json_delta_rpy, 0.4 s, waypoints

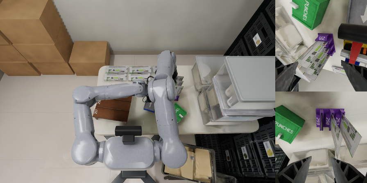R 504 -321 278, -3 -42 -91, 99 -17 4, 32. L 425 -198 247, 27 -63 -73, 37 77 -52, 74. Camera -91 -32 1212, 48 -1 -88, -1 -100 1

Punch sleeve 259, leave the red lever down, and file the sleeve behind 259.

{"done": true}
